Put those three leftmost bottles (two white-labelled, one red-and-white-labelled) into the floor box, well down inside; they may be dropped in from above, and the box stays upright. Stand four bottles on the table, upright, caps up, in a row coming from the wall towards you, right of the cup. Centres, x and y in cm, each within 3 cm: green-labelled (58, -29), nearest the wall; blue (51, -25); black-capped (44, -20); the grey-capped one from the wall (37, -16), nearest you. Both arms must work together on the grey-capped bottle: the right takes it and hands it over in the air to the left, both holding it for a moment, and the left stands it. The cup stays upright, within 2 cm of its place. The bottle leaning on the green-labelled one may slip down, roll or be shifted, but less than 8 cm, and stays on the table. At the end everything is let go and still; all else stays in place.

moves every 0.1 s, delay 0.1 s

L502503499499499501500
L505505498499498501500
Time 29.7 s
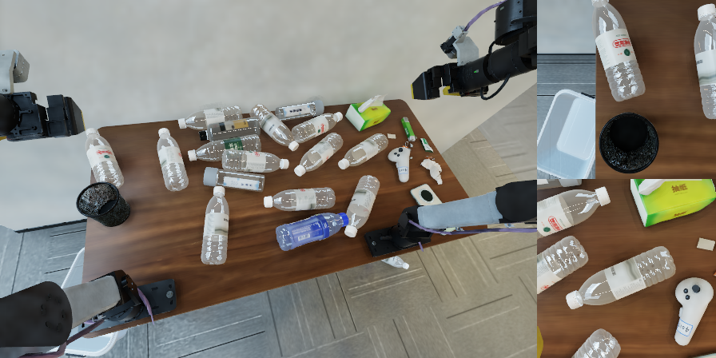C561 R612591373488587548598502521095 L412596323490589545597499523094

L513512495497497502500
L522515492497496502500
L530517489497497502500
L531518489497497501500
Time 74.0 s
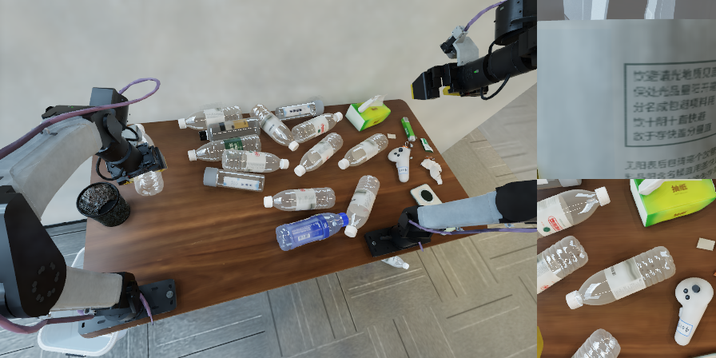C561 R612591373488587548598502521094 L439647332514597519591480536053

L470464486504504501500
L468469484504505501500
L467472482504506502500
L466476480503506502500
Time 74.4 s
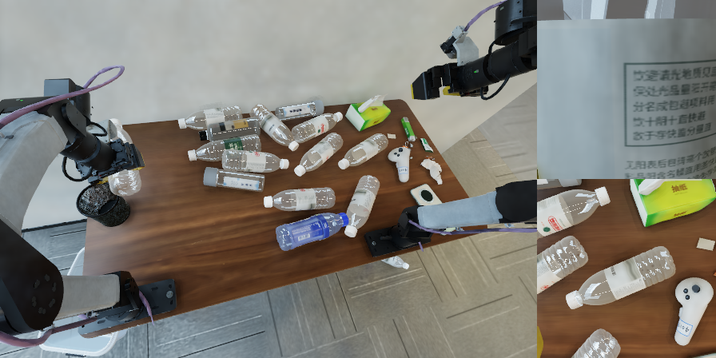C561 R612591373488587548598502521094 L429639327513597521591480537053

L466478480503506502500
L465481480502507503500
L466484479502507504500
L466486478502508504500
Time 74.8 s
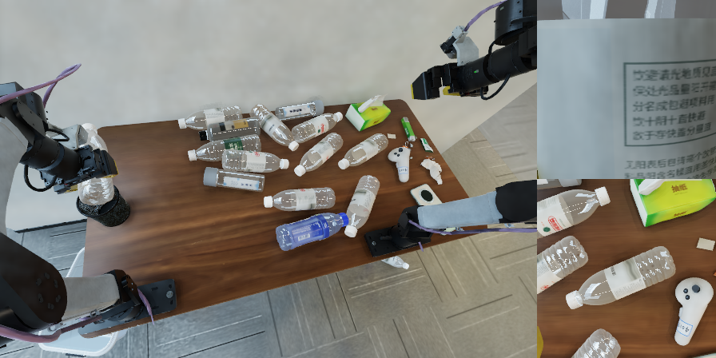C561 R612591373488587548598502521094 L417637319512597519591481537053

L465488478501508505500
L465491477501508505500
L464494477500508506500
L464499476499508506500
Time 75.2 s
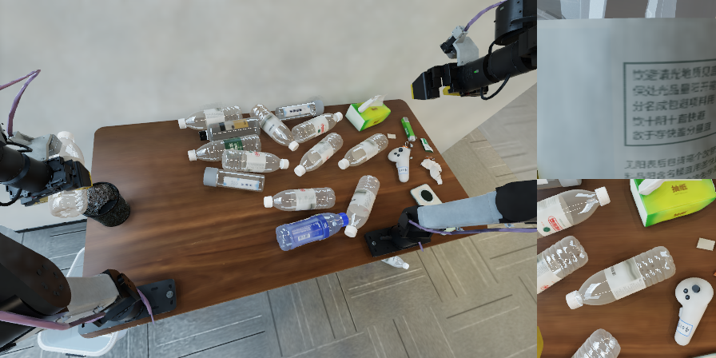C561 R612591373488587548598502521094 L406637311510598518592484535053

L464504475498508506500
L466509475497508505500
L467513474497507504500
L469517474498507504500
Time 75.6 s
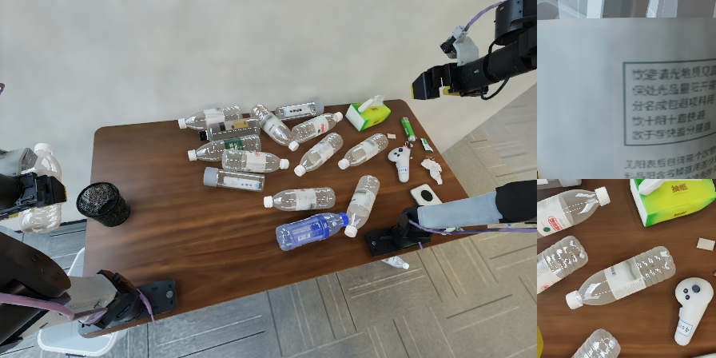C561 R612591373488587548598502521094 L395639303507599515594488533053

L469519474498507503500
L469520474499507503500
L469521475500507503500
L470522475500507502500
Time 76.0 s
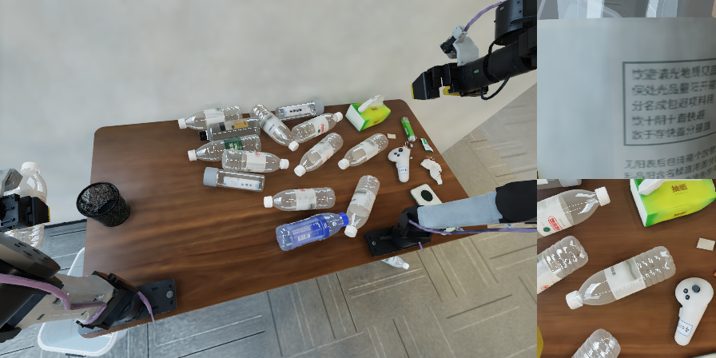C561 R612591373488587548598502521094 L387646293506599512594490531053

L470522475501507502500
L471522475501507502500
L472522474502506501500
L473522475503506500500
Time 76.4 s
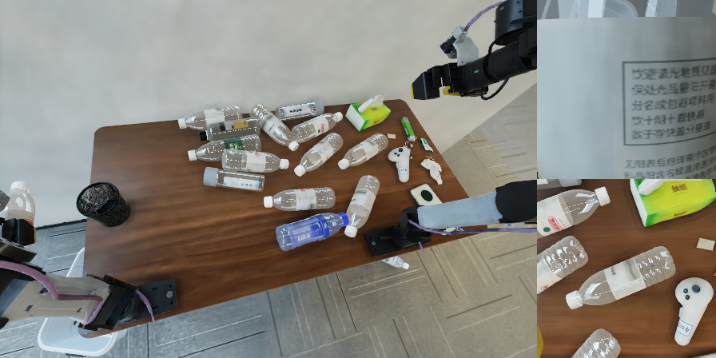C561 R612591373488587548598502521094 L379654284507599511595490530053

L473523475503506499500
L474522476505506499500
L473520477506506499500
L471517478507505500500
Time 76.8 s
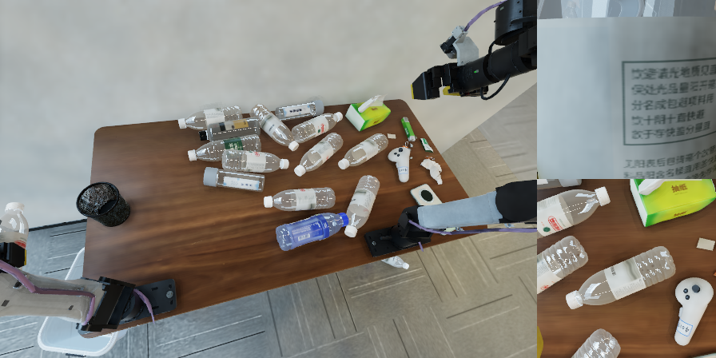C561 R612591373488587548598502521094 L373664275512599511595485528053

L471513481507504500500
L477509486506503500500
L481506490506503500500
L484504492506502500500
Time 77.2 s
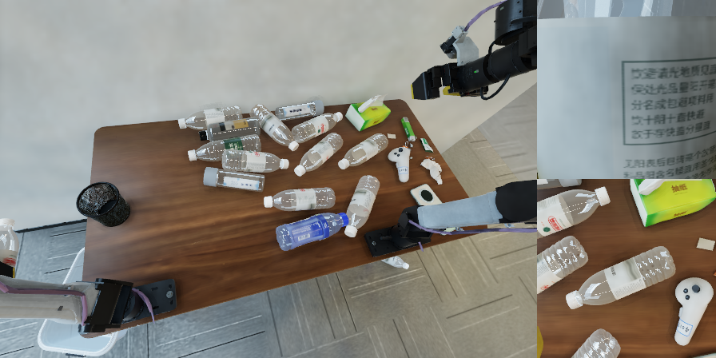C561 R612591373488587548598502521094 L367670267515598514594482527053

L484503493506502500500
L486503493505501500500
L488502495505501500500
L490500497505501500500
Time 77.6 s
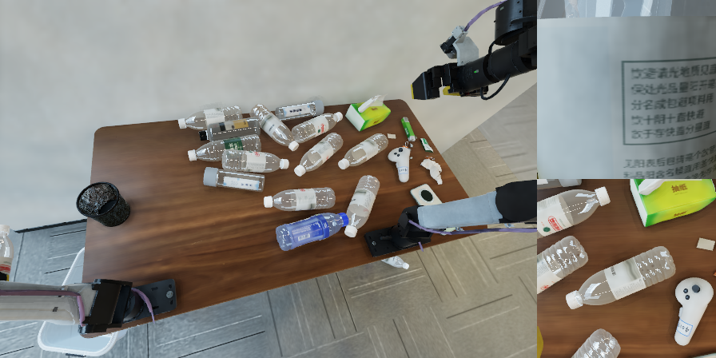C561 R612591373488587548598502521094 L364673264516598515594480527053

L490500497505501500500
L489500497504501500500
L490500496504500500500
L491500497504500500500
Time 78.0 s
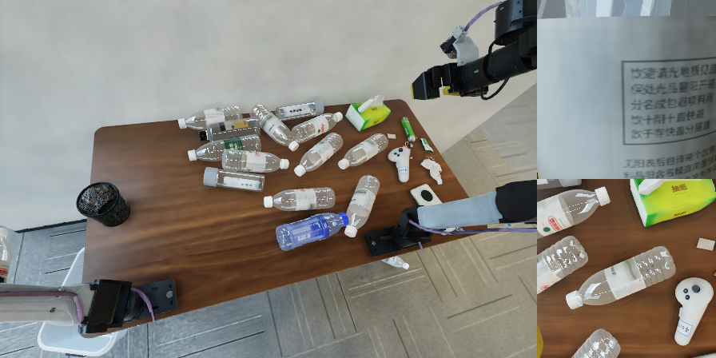C561 R612591373488587548598502521094 L362675263516597516594480526053

L493498498504500500527
L493497500504501500527
L494496501504501501516
L495496501504501500500
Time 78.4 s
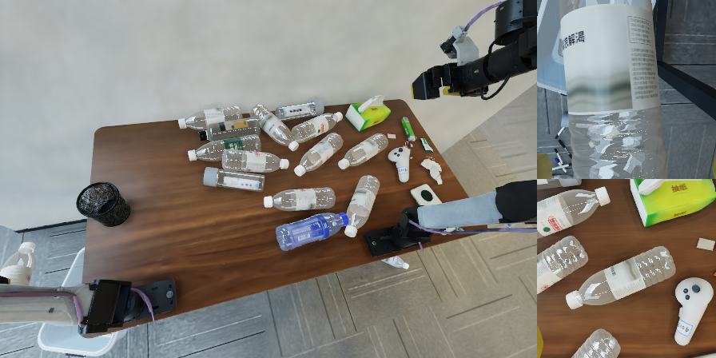C561 R612591373488587548598502521094 L362675262516597517594480526079

L496497501504500500500
L496497501504500500500
L497497501503500499500
L499498501
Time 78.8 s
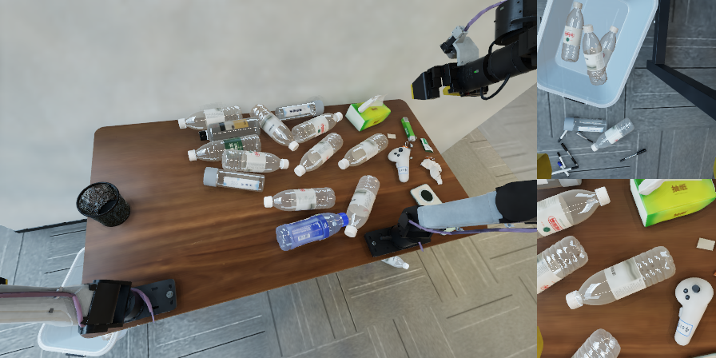C561 R612591373488587548598502521094 L360675262515597518595480526079

L502499501
L503500500
L503500500
hold
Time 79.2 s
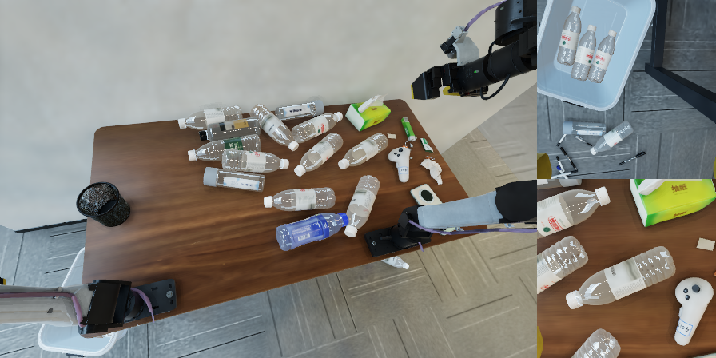C561 R612591373488587548598502521094 L360674262516597520595479525079

hold
hold
hold
hold
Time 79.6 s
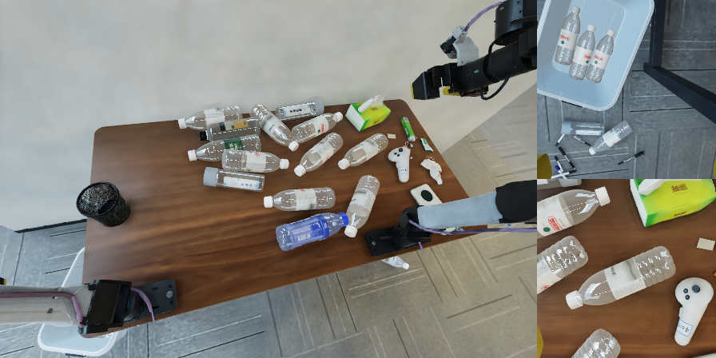C561 R612591373488587548598502521094 L360674262517597520594479525079

L504498503499496499500
L507495506498493498500
L516488513496487497500
L525481519495483495500
L529473525494482496500
L527468526493481497500
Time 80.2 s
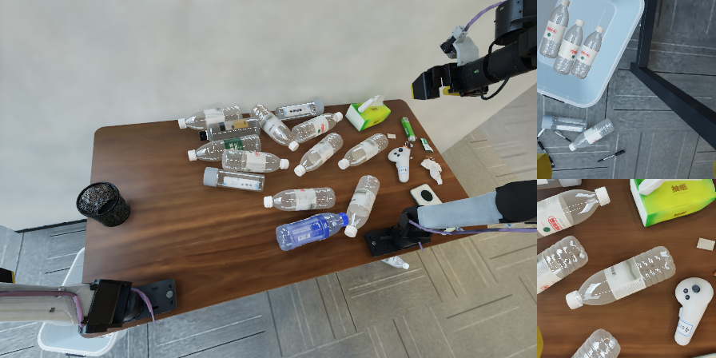C561 R612591373488587548598502521094 L365673266520596519590474535079

L528468526493480497500
L531470525493480496500
L532472524493480495500
L532472523493480495500
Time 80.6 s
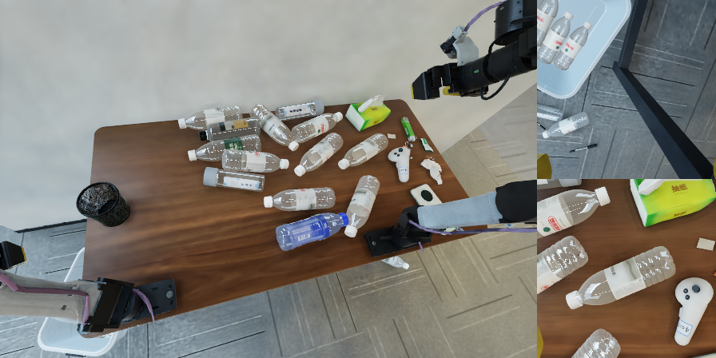C561 R612591373488587548598502521094 L373664275520596517583474549079

L532472523494480495500
L532472523494480495500
L532472524495480495500
L532472525495480495500
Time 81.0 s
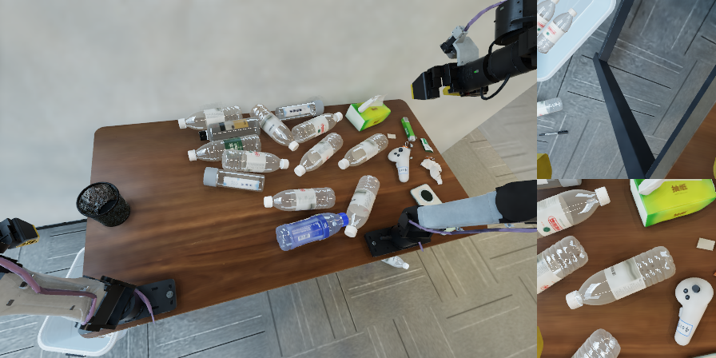C561 R612591373488587548598502521094 L381656283522596515573474563079

L532472525496480495495
L531472526497481495495
L528472527498481496495
L527472528498482497500
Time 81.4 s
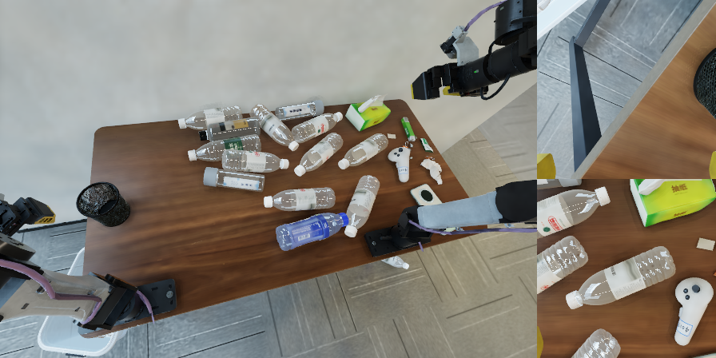C561 R612591373488587548598502521094 L392649291526595514562472574075

L527473529499482497500
L527474530499482497500
L527476531500482497500
L527477532500483497500
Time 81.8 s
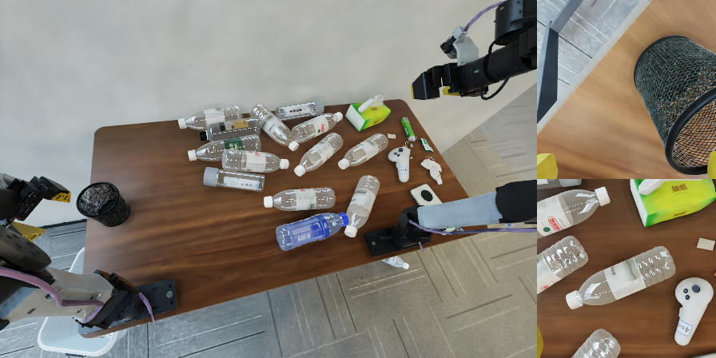C561 R612591373488587548598502521094 L401643300529594516550471581073

L528480532500483497494
L528481533501483497494
L527484533501483497495
L526485534502483497500
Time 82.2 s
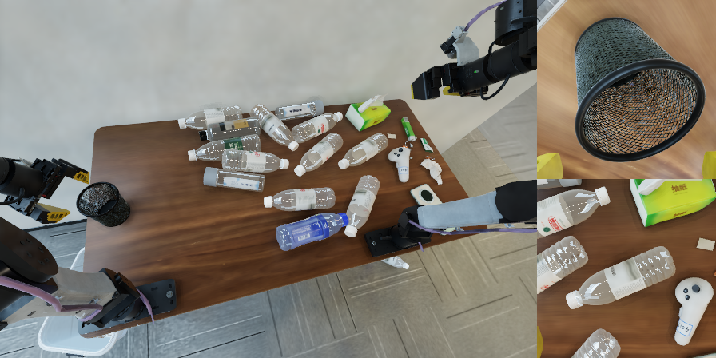C561 R612591373488587548598502521094 L411639310533593517539470587068

L524487537503483498500
L524489538503483498500
L523491539503483498500
L523493540503483497500
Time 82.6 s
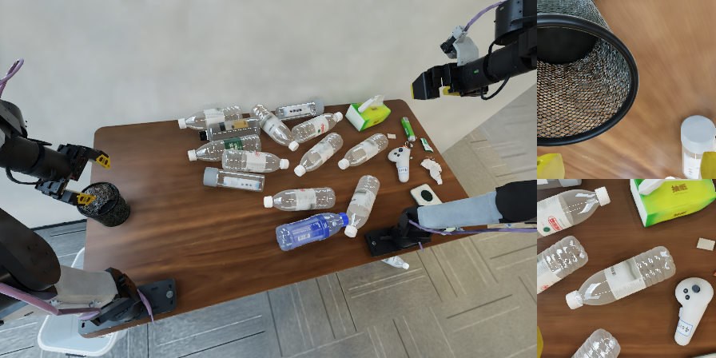C561 R612591373488587548598502521094 L421638319536591519527471592066

L522497541503483497494
L522501542502483497494
L522504542502482497495
L522505542502482497500
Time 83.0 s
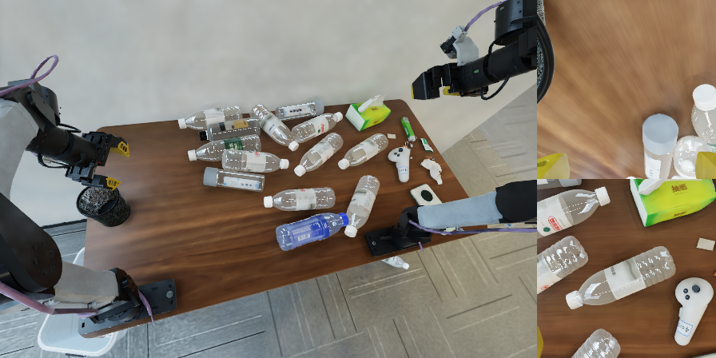C561 R612591373488587548598502521094 L430639329538590522514471595061

L522506541502481497500
L523508541502481496500
L523510540501481496500
L524512539501480496500
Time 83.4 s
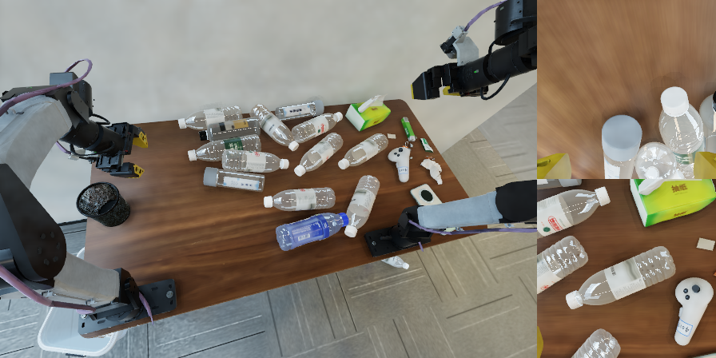C561 R612591373488587548598502521094 L439642339538589525500473596060

L525514535500481497500
L523514531500483498500
L516512525500486499500
L511512520499488500500
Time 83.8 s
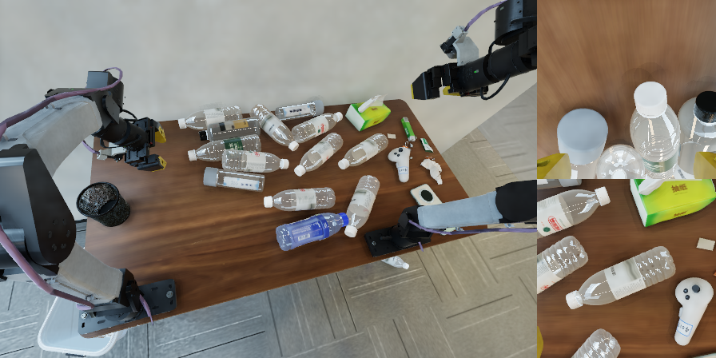C561 R612591373488587548598502521094 L449646347540588527486477596059

L509510516499490501500
L509508514500491502500
L508506514501493502500
L505504513502494502500
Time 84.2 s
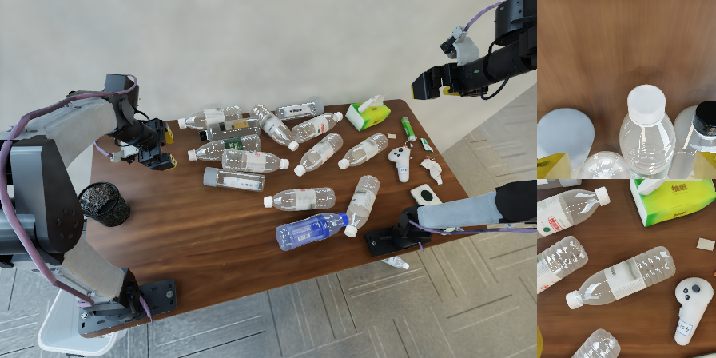C561 R612591373488587548598502521094 L453650349539588526478481596059

L503503511502495502500
L503503511502495502500
L504503511502495502500
L505504512501495502500
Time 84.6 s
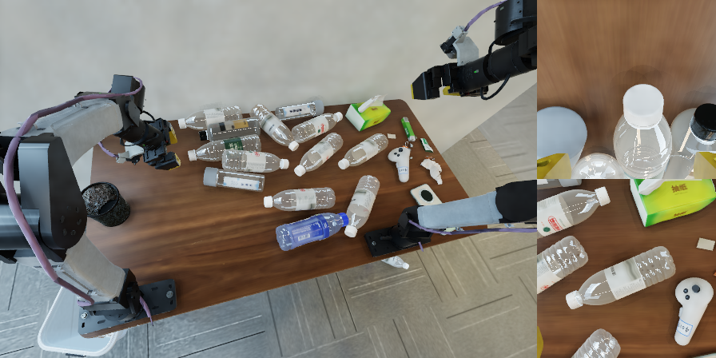C561 R612591373488587548598502521094 L455652351539588527475482595059

L504503511502496502500
L501500510502497503500
L499497510504497503500
L499496510504498503500
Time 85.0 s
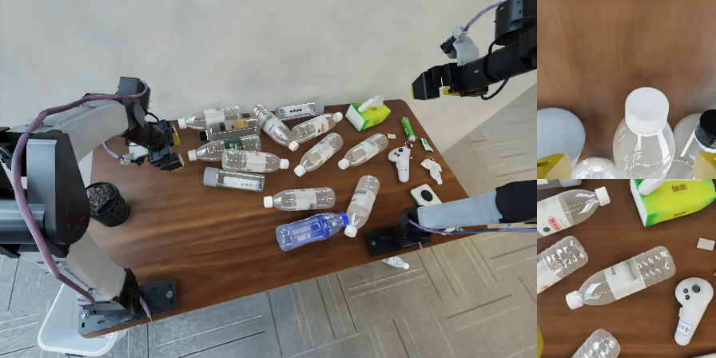C561 R612591373488587548598502521094 L456654351539588525473485595059

L499496510504498503500
L499496509504498503500
L499496508503498502500
L499496506503499502500
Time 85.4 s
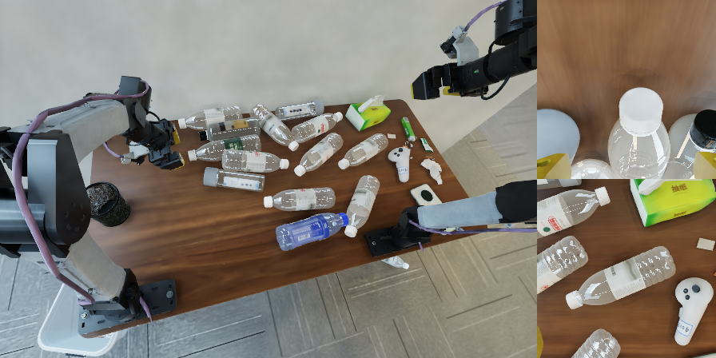C561 R612591373488587548598502521094 L456653352538589527472483595059

L499497504
L500498502
hold
hold
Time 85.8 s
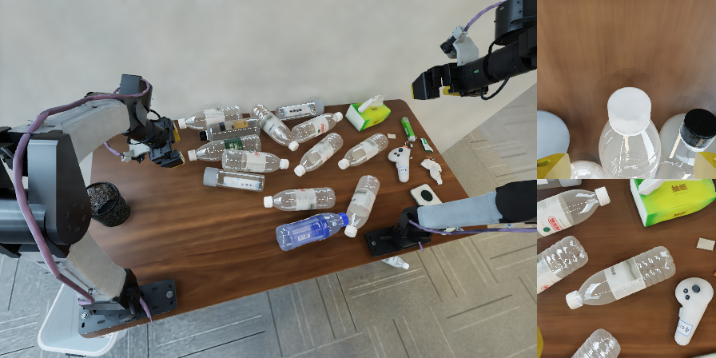C561 R612591373488587548598502521094 L456653354536589529472481594059

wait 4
L503503505502500500500
L505507510503499500500
L509515511
L511524510
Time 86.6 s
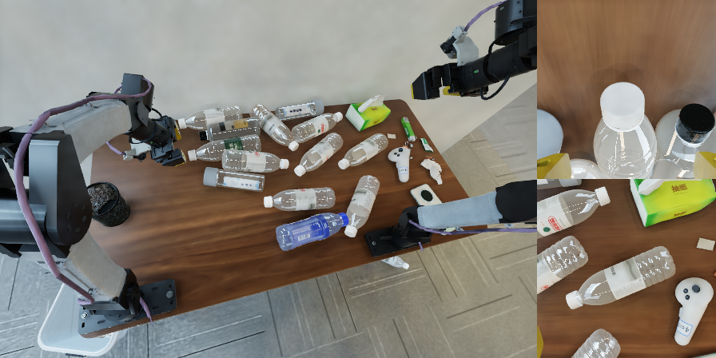C561 R612591373488587548598502521094 L457653356536588532472478593059

L509530506
L507532502497499500500
L505530499496499500500
L504528499496499500500
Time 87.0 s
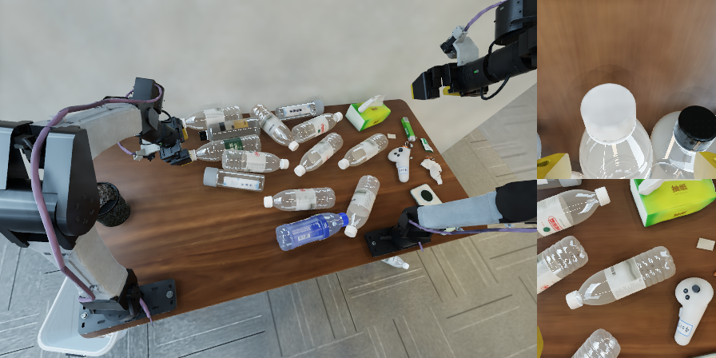C561 R612591373488587548598502521094 L460657359537587533472476593059

L504527497496499500500
L504527495496500500500
L503526494495500500500
L503525494495500500500
